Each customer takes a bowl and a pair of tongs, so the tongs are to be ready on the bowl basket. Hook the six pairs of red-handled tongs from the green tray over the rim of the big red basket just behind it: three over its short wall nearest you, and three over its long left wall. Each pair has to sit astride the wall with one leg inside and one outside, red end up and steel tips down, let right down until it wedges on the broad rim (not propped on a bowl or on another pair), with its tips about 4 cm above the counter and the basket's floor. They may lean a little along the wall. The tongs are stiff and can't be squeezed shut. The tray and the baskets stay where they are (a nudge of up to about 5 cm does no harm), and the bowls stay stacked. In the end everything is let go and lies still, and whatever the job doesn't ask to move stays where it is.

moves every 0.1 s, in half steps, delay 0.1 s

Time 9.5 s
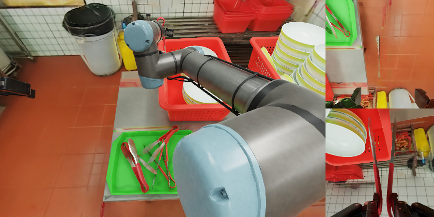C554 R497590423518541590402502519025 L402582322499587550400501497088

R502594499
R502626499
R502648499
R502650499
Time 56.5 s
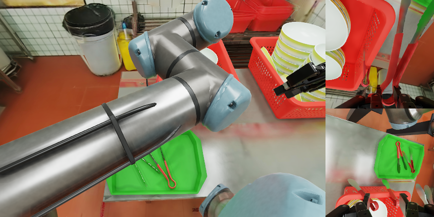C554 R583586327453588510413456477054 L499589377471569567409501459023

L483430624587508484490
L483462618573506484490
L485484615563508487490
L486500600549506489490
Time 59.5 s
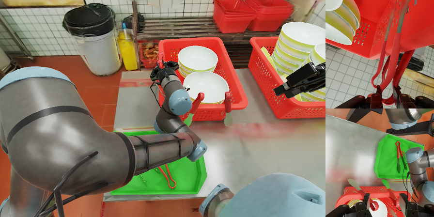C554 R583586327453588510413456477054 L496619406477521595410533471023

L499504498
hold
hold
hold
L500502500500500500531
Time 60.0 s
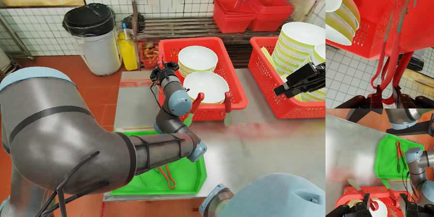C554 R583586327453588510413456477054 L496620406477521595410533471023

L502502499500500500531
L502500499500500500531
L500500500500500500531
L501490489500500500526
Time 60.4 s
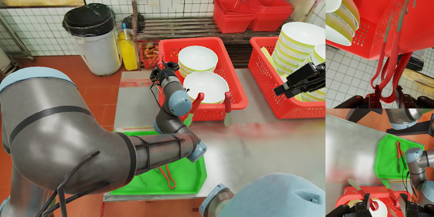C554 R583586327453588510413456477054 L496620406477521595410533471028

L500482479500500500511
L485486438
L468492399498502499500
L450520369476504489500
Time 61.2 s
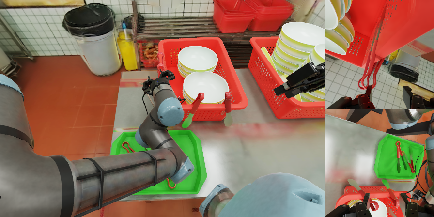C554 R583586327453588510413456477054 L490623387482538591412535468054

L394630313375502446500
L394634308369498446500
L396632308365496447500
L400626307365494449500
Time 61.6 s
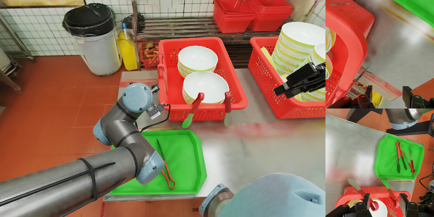C554 R583586327453588510413456477054 L477639366496579561418533452054

L403620310367494452500
L410608318377494458500
L415600327384494462500
L430578358408494471500
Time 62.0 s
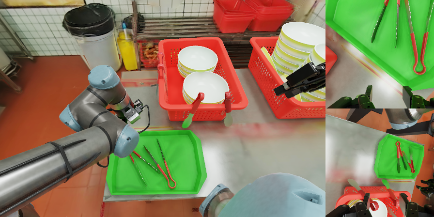C554 R583586327453588510413456477054 L465655344512599510424515437054

L445558387430494477500
L465534427456496486500
L480518456474498491500
L489510476486498496500
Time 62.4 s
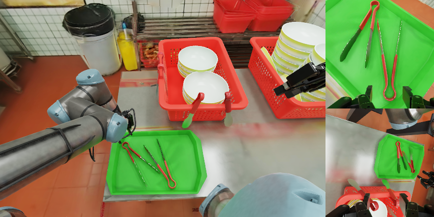C554 R583586327453588510413456477054 L458663329522595478427502432054

L495506489493500498500
L496502495
hold
hold
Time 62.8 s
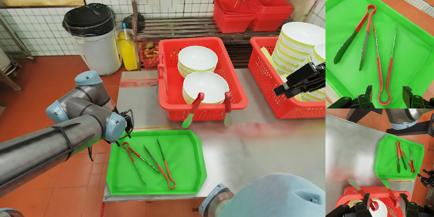C554 R583586327453588510413456477054 L457665327523594474427499432054

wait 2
L504520499500500500492
L506542498500502500492
L513576494500502500492
L519602486
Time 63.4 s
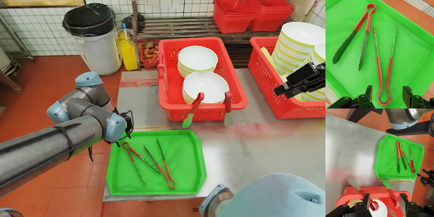C554 R583586327453588510413456477054 L457667327523594474427499432051

L522604483
L521598481
L516574485
L513552488
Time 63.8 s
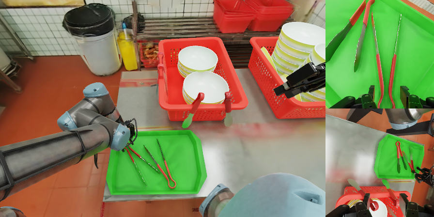C554 R583586327453588510413456477054 L459678325523594474426499433046

L508532491
L505518494
L503510497
L503506497
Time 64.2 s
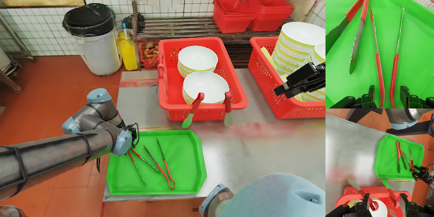C554 R583586327453588510413456477054 L460683324523594474426499433046

hold
hold
hold
hold
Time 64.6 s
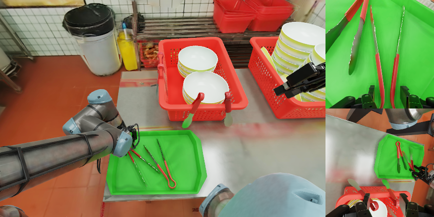C554 R583586327453588510413456477054 L460684324523594474426499433046

hold
L501498502500500500460
L501496502500500500460
L500496500500500500460
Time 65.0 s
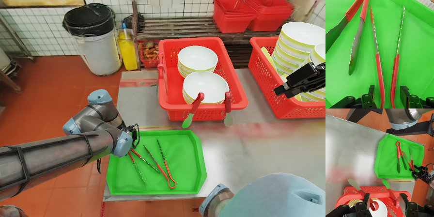C554 R583586327453588510413456477054 L460684324523594474426499433046

L501496502
L501496502500500500465
L501496502500500500476
L499486504501504498478
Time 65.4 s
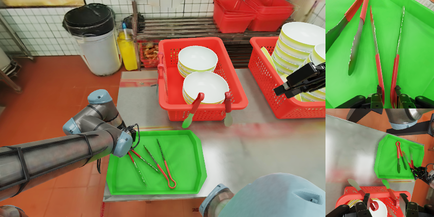C554 R583586327453588510413456477054 L460684324523594474426499433022

L500474506503506497478
L510438512511530482478
L517404516518550470490
L532360522530576455490
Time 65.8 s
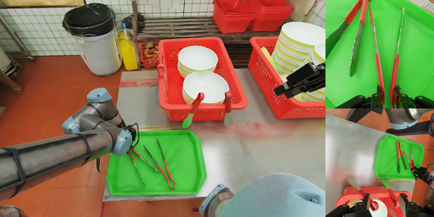C554 R583586327453588510413456477054 L461681324524594474423502436022

L545326526540596444490
L555302529550608437490
L563288529557616433490
L567284530565618432490
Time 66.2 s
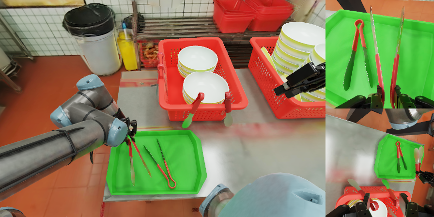C554 R583586327453588510413456477054 L466662327535591476409527469022

L569282529571618431490
L572286531579616430490
L572288531584614431490
L573294534591610433490
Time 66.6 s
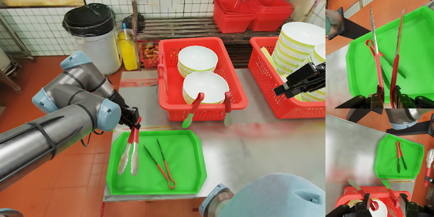C554 R583586327453588510413456477054 L474637330550584480420554525022

L573298534597606433490
L576304538603600433490
L577308542608594434490
L586314549613586432490
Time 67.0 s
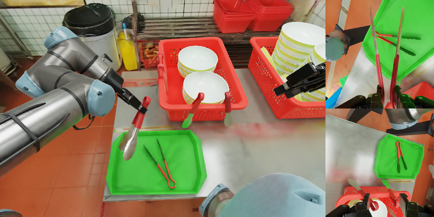C554 R583586327453588510413456477054 L483613335565574485459551575022

L591320554617578429490
L606346568598548429490
L618372581575524429490
L627424589547506436490
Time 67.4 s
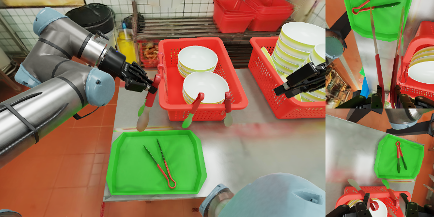C554 R583586327453588510413456477054 L495593342581558492497517598022

L632468592529496443490
L613500577516494457490
L594518562509494468490
L562518540504496480490
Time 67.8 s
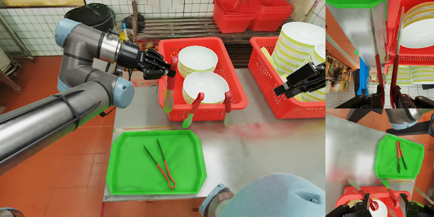C554 R583586327453588510413456477054 L510586353593537500499502600022

L539514524503498489490
L521508513
L511502507
L504500505
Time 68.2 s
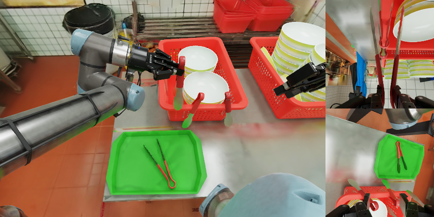C554 R583586327453588510413456477054 L516589356595531501498500600022

hold
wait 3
L498512501499504496490
L494524502500506494490
L492564500500508492490
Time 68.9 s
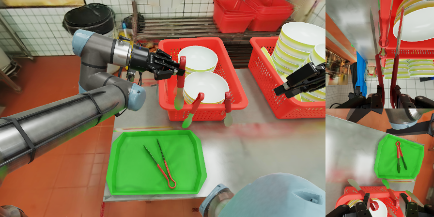C554 R583586327453588510413456477054 L516589357595531501499500600022

L492598500500510492490
L492636500500508494490
L494660500499506496490
L496664499
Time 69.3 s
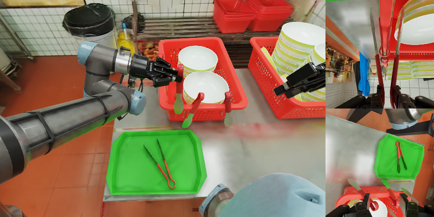C554 R583586327453588510413456477054 L516599357596527497503500600022

L498660499
L497640497
L497624497
L497600497
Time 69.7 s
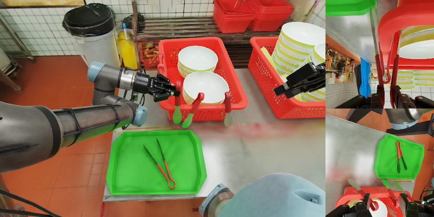C554 R583586327453588510413456477054 L515616357596527496504501600022

L498580499
L498558499
L498542499
L498526499
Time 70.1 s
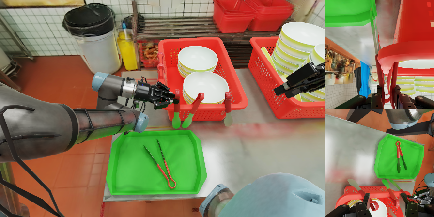C554 R583586327453588510413456477054 L515628357596526496504501600022

L498516501
L498510501
L498506501
L498504501
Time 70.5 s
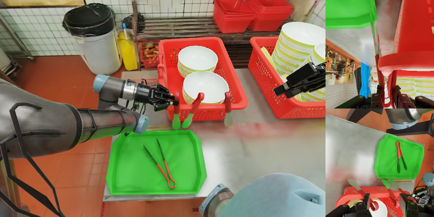C554 R583586327453588510413456477054 L515630357596526496504501600022

hold
hold
R497508509508484500500 L498502501500500500532
R492516521516470497500 L500502500500500500532
R485532546531436493500 L500500500500500500532
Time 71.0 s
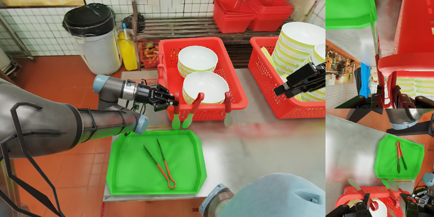C554 R583586327453588510413456477054 L515630357596526496504501600022

R476546568545408489500 L500500500500500500532
R470560586557386487500 L492488500500500500527
R465568598562372485500 L485476498500500500512
R461576608567364486500 L454440493497498503500
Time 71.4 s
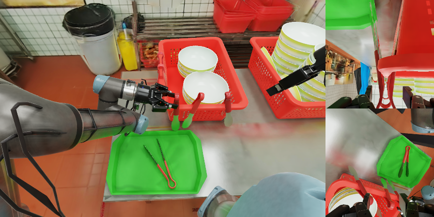C554 R581590333453588509422464448054 L515631357596527496504501600054

R459580615569360486500 L425406487493496504500
R449600614563370487500 L389382477479488515500
R438618613555382490500 L361370467467482522500
R432628585539416492500 L336370455455474530500
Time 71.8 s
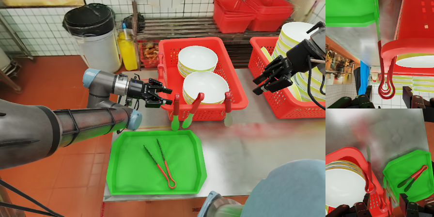C554 R577599346454588507463488408054 L509623356596528497502503600054

R429632561526446496500 L321374445448468535500
R438618535514470498500 L310384436443462538500
R446600521506486500500 L303394428439458541500
R459574510502492499500 L297404423437452542500
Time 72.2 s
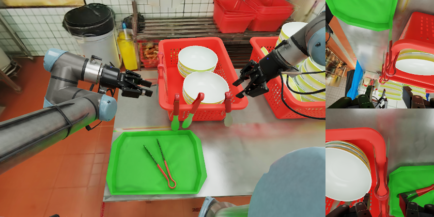C554 R568615356454589506497505400054 L486606351591542502487524596054

R472552504 L294408420437448542500
R482532503 L291416417439444541500
R490520501 L291422415441440541500
R494512502 L288428413443438540500
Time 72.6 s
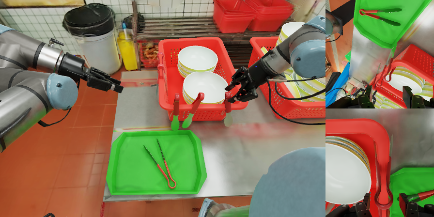C554 R564622357454589506499506400054 L462595343581559507462543582054

R498506501 L286434414446436537500
R498504501 L284442413450434536500
L284448413454434535500
L289458417461436530500
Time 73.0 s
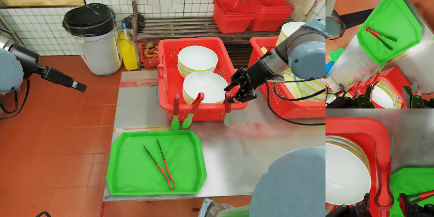C554 R564623357454589505499506400054 L436588333567573512435551557054

L296466419466440527500
L332476434475452522500
L367484446482464516500
L412490464488478510500
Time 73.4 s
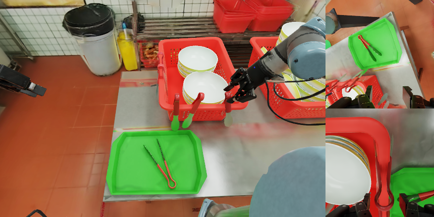C554 R564623357454589505499506400054 L412584324555582515418549531054

L447494478493486506500
L473496487497492503500
L488496493
L495496497
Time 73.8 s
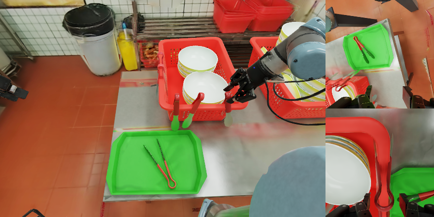C554 R564624357454589505499506400054 L403583321551585516415547523054

L498496499
hold
hold
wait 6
R500500500500500500460
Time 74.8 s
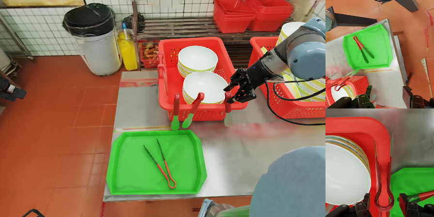C554 R564624357454589505499506400054 L403583321550585516414547523054

R500500500500500500460
R500500500500500500460
hold
R500498500500500500460
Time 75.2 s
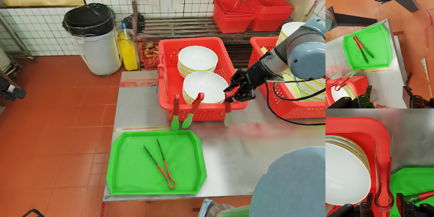C554 R564624357454589505499506400043 L403583321550585516414547523054

R500498500500500500471
R499492498501502502471
R498488499501502502471
R504476499500502513490
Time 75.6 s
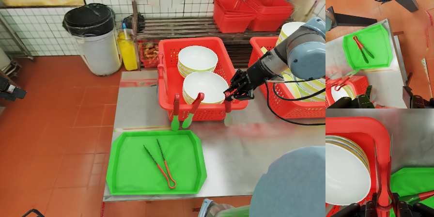C554 R564623357454589505499506400029 L403583321550585516414547523054

R509464502499504523490
R522470504496504537490
R533478507495504547490
R535496506496504543490
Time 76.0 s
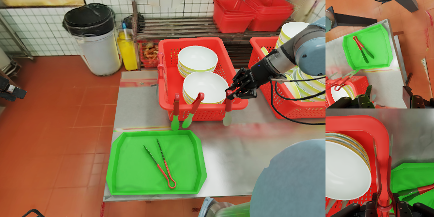C554 R565620357447584505498505400029 L403583321550585516414547523054

R533510507496504535490
R526518505499502523490
R518520503498502513490
R511516503500500506490
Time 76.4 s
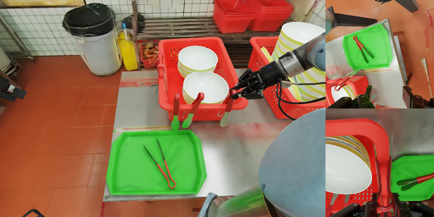C554 R569621358434575505496502400029 L403583321550585516414547523054

R505510503
R502506501
R501504502
hold
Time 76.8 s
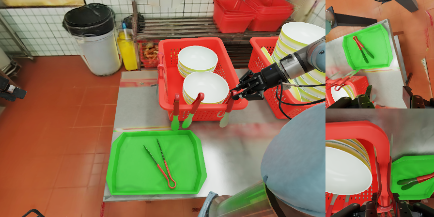C554 R569622358433574505496502400029 L403583321550585516414547523054

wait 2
R500502500500500500525
R500502500500500500525
R501502502500500500525
R501502502500500500525
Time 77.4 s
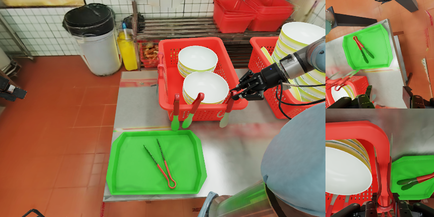C554 R570622358433574505496502400029 L403583321551585516414547523054

R503488497500500500524
R504474493500500500508
R484462455501498498500
R465452419505496494500
